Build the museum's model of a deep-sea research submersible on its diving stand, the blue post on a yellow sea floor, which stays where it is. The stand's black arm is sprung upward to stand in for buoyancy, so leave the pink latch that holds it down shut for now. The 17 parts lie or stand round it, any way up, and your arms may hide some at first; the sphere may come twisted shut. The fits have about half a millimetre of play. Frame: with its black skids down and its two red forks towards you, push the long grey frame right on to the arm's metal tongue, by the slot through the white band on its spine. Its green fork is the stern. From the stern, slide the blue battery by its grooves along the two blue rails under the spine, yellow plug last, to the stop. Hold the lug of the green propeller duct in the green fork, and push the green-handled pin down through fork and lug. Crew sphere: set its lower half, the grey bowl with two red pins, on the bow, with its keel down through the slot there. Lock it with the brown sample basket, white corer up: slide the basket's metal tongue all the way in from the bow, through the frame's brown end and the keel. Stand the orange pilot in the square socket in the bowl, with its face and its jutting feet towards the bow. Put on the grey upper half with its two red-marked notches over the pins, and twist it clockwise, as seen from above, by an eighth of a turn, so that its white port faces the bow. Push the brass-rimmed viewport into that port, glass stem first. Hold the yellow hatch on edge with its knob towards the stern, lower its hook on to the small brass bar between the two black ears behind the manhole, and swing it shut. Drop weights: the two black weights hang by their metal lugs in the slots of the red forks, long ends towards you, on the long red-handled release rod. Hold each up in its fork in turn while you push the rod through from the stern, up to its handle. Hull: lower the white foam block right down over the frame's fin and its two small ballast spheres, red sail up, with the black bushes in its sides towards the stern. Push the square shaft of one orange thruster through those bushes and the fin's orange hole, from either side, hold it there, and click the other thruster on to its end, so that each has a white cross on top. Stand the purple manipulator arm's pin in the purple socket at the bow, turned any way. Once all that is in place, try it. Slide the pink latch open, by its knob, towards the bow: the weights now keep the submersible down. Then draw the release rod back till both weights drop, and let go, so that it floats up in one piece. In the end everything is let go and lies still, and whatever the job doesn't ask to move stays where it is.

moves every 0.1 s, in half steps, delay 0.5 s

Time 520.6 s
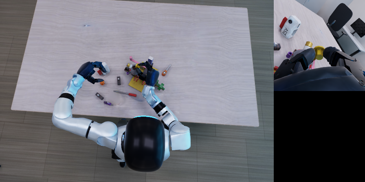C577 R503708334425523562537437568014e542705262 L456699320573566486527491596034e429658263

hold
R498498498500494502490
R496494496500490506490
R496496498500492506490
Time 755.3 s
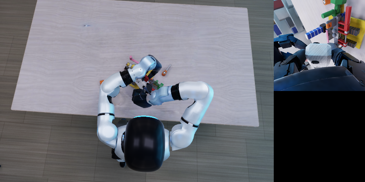C577 R511701302512549587457581460044e557641284 L513694314457579457569560541036e473665293

L498500500
L498502500
L498502500502500500466
L500500500502500500466
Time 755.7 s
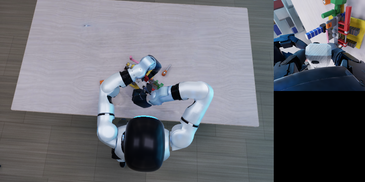C577 R511701302512549587457581460044e557641284 L513694314457579456569560541036e473665293

L500500500502500500477
L500498498500500500490
L500498498500502500491
L502498498498502500491
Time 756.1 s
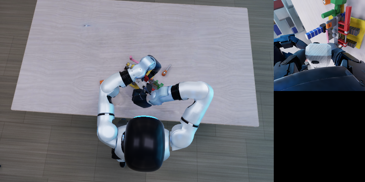C577 R511701302512549587457581460044e557641284 L513694314457579456569560541025e472665293

L502498498498502500492
hold
hold
hold
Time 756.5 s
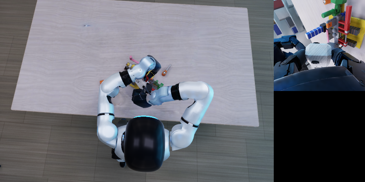C577 R511701302512548587457581461044e557641284 L513695314457579457569560542012e472665293

hold
hold
hold
R500502500500500500514
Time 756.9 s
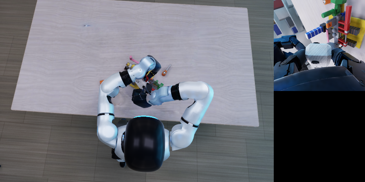C577 R511701302512548587457581460044e557641284 L513695314457579457569560541012e472665293

R500502500500500500514
R497494488500500500513
R497488476500500500508
R497488476498500502506
R493486476498498502505
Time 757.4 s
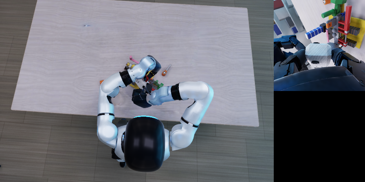C577 R511701302512548587457581460044e557641284 L513695314457579457569560541011e472665293

R493488476498498502505
R493488476500498502505
R493490478
R493488482
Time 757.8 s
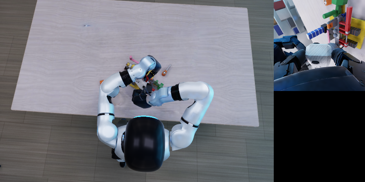C577 R511699300513547587457582462047e557640284 L513694314456579457569560540011e472665293

R495488482
R495490480
R495492484
R495494490
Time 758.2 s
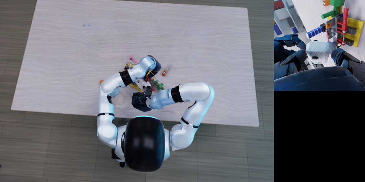C577 R511698297512548587457581461048e557639283 L513694314457579457569560540011e472665293

R496498494
R496498496
R496498498
R496498496
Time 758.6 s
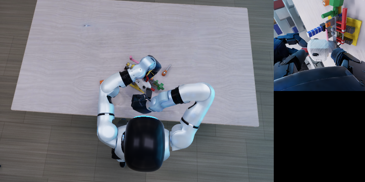C577 R510696294512548587457581461048e557638283 L513694314457579457569560540011e472665293

R498498498
hold
hold
hold
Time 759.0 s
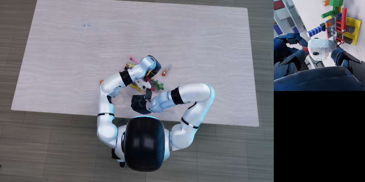C577 R510696294512548587457581461048e557637282 L513694314457579457569560540011e472665293

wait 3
R505492486500502502500
R511484475498504502500
R536476470495516510500 L505512510510490495492
R558474471489524517500 L509526518520482491492
R549484479491520515500 L507524518518484491492
R553494485489518511500 L507518520522484491492
R566500490487520513500 L507518522523482489492
R560498497491520513500e581568439 L505514518519484489492
R556500501495516510500e558548431 L505512520521484489492
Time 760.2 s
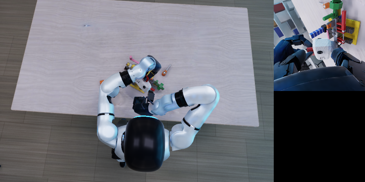C577 R516691291516550585448578464048e564637278 L514697315460582458568557546011e472667293

R559496511495516512500 L505510524525484487492
R555496515497516512500 L505508520521486489492
R557508517491516513500 L503504518521486487492
R563514520489520515500 L503502520523484487492
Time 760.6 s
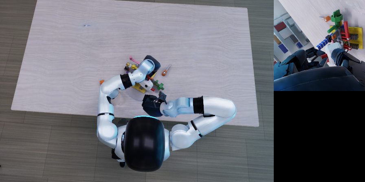C577 R527690289524559577435569468048e578642266 L515701318469588464566547558011e471670292

R563512522491522513500 L503502518521486487492
R560518525489520515500 L501498518521486487492
R564522530489520517500 L503496518523486487492
R564522532489522515500 L501494516521486487492
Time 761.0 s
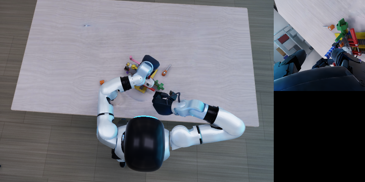C577 R535689291525562574427563472048e585647252 L516702321478594473564535569011e470673292

R562524538491522515500 L499496516521486487492
R558526541491522515500 L501498514519488487492
R557528543493520514500 L501498514519488489492
R540520530494514508500 L501494510516492491492
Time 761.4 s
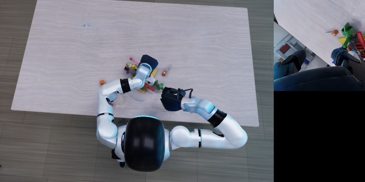C577 R547691296529569567418554480048e586648245 L516703323488598482560522577011e469676291

R531518524496510506500 L502498506510498495492
R525518523496510506500 L502504502
R525518525496510506500 L500506504
R521516521496508506500 L500506502
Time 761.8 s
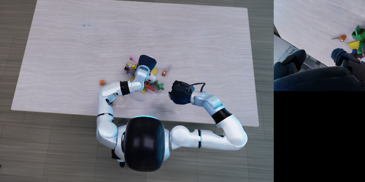C577 R557695302531574560412546489048e586649245 L515703325496600491554509584011e468679290

R519512517496506504500 L500506502
R515512513496506504500 L502506502
R515510511498506504500 L502504502
R513510509498504504500 L502504502
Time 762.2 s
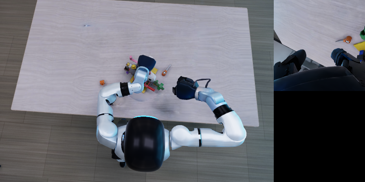C577 R561698307532576557410543493048e586649248 L516704326498600494553506585011e468680289

R511510511498504504500 L500504502
R509510510 L500504502
R506508506
R504504502
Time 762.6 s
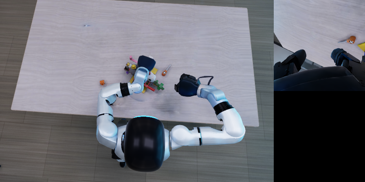C577 R564699309532578555409540496048e586650251 L516705326498600495553505585011e468681289

R500504500
R500504500
R500504500
R500504500
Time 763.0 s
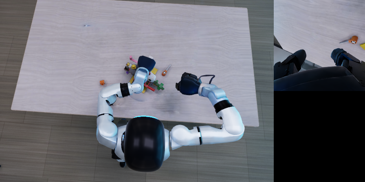C577 R566700311531578554408539497048e586650252 L516706326498600495553505585011e468681289

R500504498
R500504498
hold
hold
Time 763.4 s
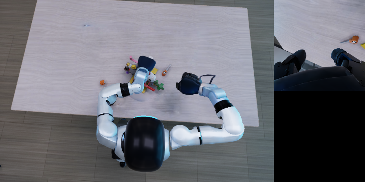C577 R566700311531578554408539497048e586650252 L516706326498600495553505585011e468681289

L500502502498498500492
L500504506496496502492
L500504504
L500502502
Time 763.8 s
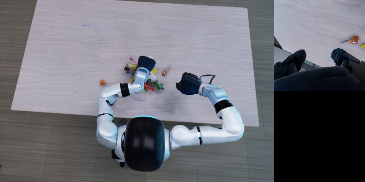C577 R566700311531579553408539497048e586650252 L516706326498600496553505585011e468681289

L502502500
L502502500
hold
hold
hold
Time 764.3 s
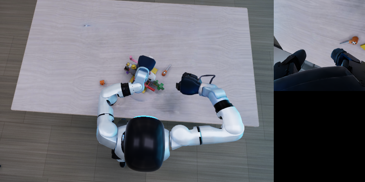C577 R566701311531579553408539497048e586650252 L516707327497600495552506585011e469681289

hold
L500500496
L500502496
L500502496
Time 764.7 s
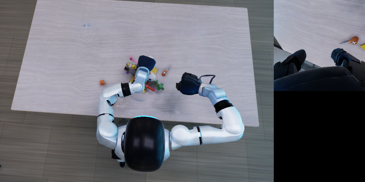C577 R566701311531579553408539497048e586650252 L516707327497600494552506585011e469681289

L500504498
hold
L500504500
L500506500
L500506498
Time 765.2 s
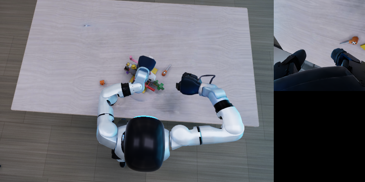C577 R566701311531579553408539497048e586650252 L516707326497600494552507585011e469681289

L498506498
L498508498
L498508498
L498508498
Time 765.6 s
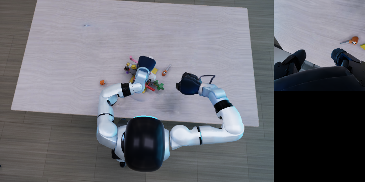C577 R566701311531579553408539497048e586650252 L516707327498600495552506585011e469682289

L498510498
L498514498498500498492
L498516496
L498516496
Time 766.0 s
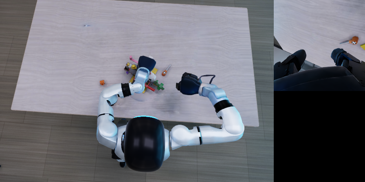C577 R566701311531579553408539497048e586650252 L516708327498600495552505585011e469682288

L500514496
L500516496
L502514496
L502512498
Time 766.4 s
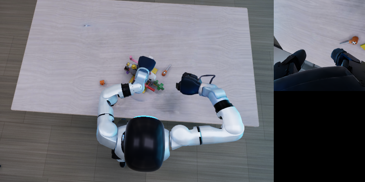C577 R566701311531579553408539497048e586650252 L516709327499600495551505586011e469683288

L502514498
L502514498
L502514496
L500514496
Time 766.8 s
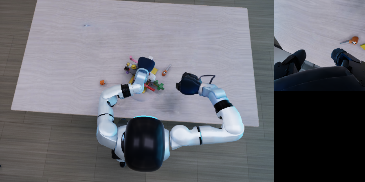C577 R566701311531579553408539497048e586650252 L516711327499600495551505586011e469684287

L500500500500500500492
hold
hold
hold
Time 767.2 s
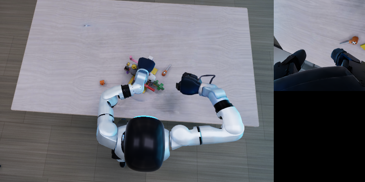C577 R566701311531579553408539497048e586650252 L516712327499600495552505586011e469685287

hold
L500496500
L500494500
L500492500498500502492
L502492500
L502494500
L502498502
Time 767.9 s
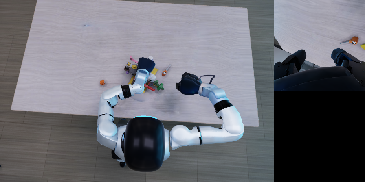C577 R566701311531579553408539497048e586650252 L516712327499600495552504586011e469685287

hold
L502500502
L502500502
L502502502
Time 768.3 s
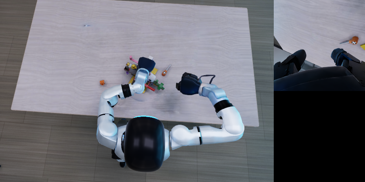C577 R566701311531579553408539497048e586650252 L516712327498600494552506585011e470684287

hold
hold
hold
hold
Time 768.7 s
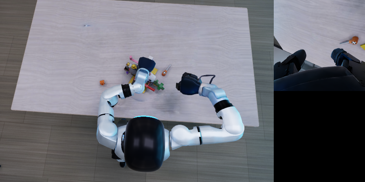C577 R566701311531579553408539497048e586650252 L516712327497600494552506585011e470684287

hold
L502502500498502500492
hold
L500504500
hold
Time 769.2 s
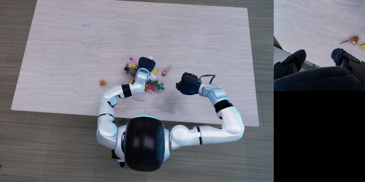C577 R566701311531579553408539497048e586650252 L516712327498600494552506585011e470684287

L500504500
L500504500
L500506500
L500500500
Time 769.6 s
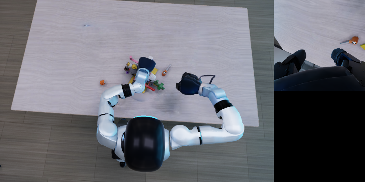C577 R566701311531579553408539497048e586650252 L516712327498600494552507585011e470684287

hold
L500500498
L498498496
L498496496
L498498496
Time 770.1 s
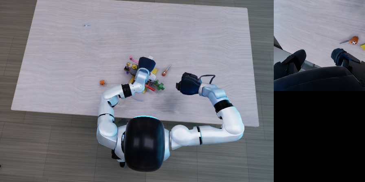C577 R566701311531579553408539497048e586650252 L516712327498600494552506585011e470684287

L498500496
hold
L500496496
L500492498
L500494498
L500494498
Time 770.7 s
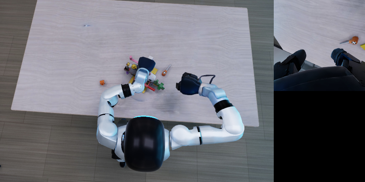C577 R566701311531579553408539497048e586650252 L516712327498600494552506585011e470684287

L500494498
L500494500
L500494500
L500496500
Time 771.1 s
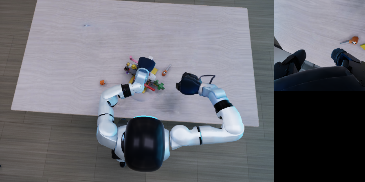C577 R566701311531579553408539497048e586650252 L516712327498600493552507585011e469684287

L500496500
L502494500
L502494500
L500494500
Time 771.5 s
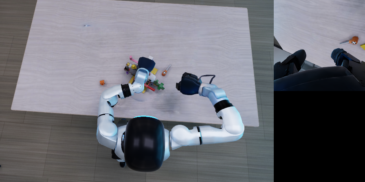C577 R566701311531579553408539497048e586650252 L516712327498600493552507585011e469684287

L500496500
L500494500
L500494500
L500494500
L500494500
L500496500
L502496500
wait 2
L502498500500500502492
L502500498496500504492
hold
L500502498
hold
L500504498
hold
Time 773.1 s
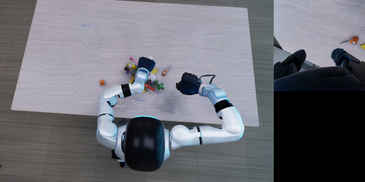C577 R566701311531579553408539497048e586650252 L516711327497600493552508585011e470684288

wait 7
L498504498
L498508500
L498508500
L498508500
L498506498
L498506498
L498508500
L498508500
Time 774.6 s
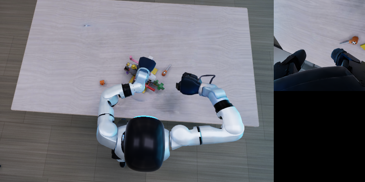C577 R566701311531579553408539497048e586650252 L516712327496600492552509585011e470683288

L498508500
L498506498498500498492
L498506498
L498506498
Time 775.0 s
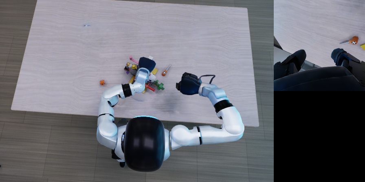C577 R566701311531579553408539497048e586650252 L516712327496600492552509585011e470684288

L498508500
L498510500
L498512500
L500500500
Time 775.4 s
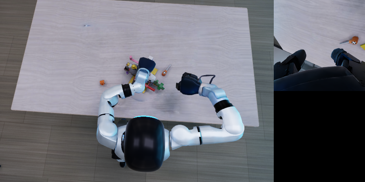C577 R566701311531579553408539497048e586650252 L516713327496600492552509585011e470684287

L500500500500500500492
hold
hold
L500498500
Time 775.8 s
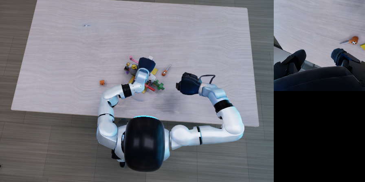C577 R566701311531579553408539497048e586650252 L516714327497600492553508585011e470684287

L500494502
L500492502
L500488502
L500488502500500500492
L500486504
L502488504
L502492504
L502494504
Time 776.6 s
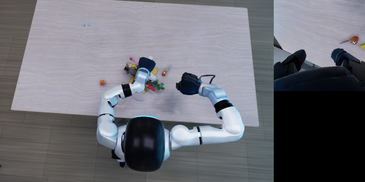C577 R566701311531579553408539497048e586650252 L516713327496600491553509585011e470684287

L502496504
L500496504
L500498504
L500496504
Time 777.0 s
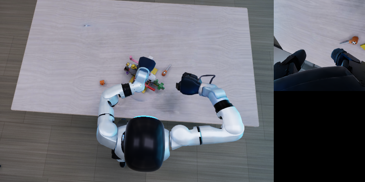C577 R566701311531579553408539497048e586650252 L516713327496599491553510584011e470684288

L500496504
L500496504
L500496504
L500496504
L500496504
L500496504
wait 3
L500500502
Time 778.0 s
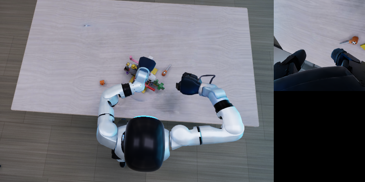C577 R566701311531579553408539497048e586650252 L516713327496599491553510584011e470684288

hold
L500502500
hold
L500504500
L500504500
L500506500498498500492
L500506500
L500506500
L500506500
L500500500
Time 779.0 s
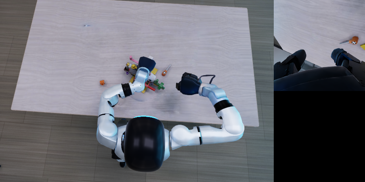C577 R566701311531579553408539497048e586650252 L516713327496600491553509584011e470684288

hold
hold
hold
L498500498
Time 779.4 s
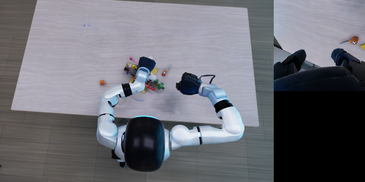C577 R566701311531579553408539497048e586650252 L516713327496599491552510585011e470684288

L498500496500498500492
L498500496
L496500496
L498500496
L498500496
L498502496
hold
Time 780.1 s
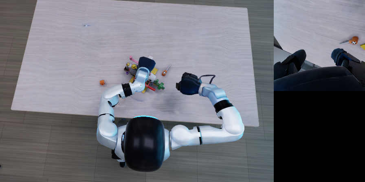C577 R566701311531579553408539497048e586650252 L516713327497599490551510585011e470684288

L500502496
hold
hold
hold
